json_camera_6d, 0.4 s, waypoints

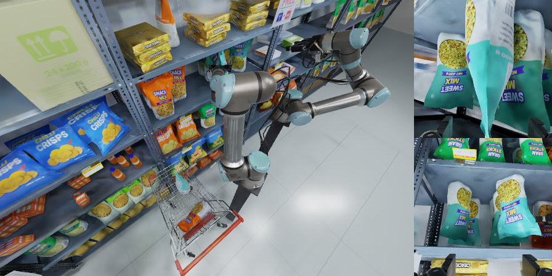R 471 -517 937, -59 -30 75, -75 54 -38, 79. L 95 -500 1125, 14 -68 72, -99 -5 14, 88. Camera 844, 0 -59 -81
{"right": {"position": [0.471, -0.517, 0.937], "rotation": [0.287, 0.788, 0.544, -0.753, 0.537, -0.381], "gripper": 0.079}, "left": {"position": [0.095, -0.500, 1.125], "rotation": [0.057, 0.729, 0.682, -0.989, -0.051, 0.138], "gripper": 0.088}}

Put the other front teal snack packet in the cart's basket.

{"right": {"position": [0.471, -0.517, 0.937], "rotation": [0.287, 0.788, 0.545, -0.753, 0.538, -0.380], "gripper": 0.080}, "left": {"position": [0.101, -0.530, 1.157], "rotation": [0.057, 0.730, 0.681, -0.988, -0.057, 0.144], "gripper": 0.088}}
